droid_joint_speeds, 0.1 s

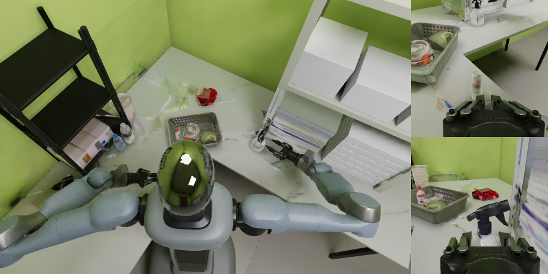R joints 15 1 -88 86 77 31 -38, 459 -384 123, 66 67 -34, 71 -70 0, 49. L joints -29 22 99 -132 -39 2 34, 239 176 115, 31 -73 -62, -92 -40 2, 13. Camera -179 -41 1287, 49 0 -87, 5 -100 2

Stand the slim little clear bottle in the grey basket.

[0.00, 0.00, 0.00, 0.00, 0.00, 0.00, 0.00, 0.53, 0.09, -0.89, -0.66, 0.30, -0.67, 0.26, -0.11, 1.00]
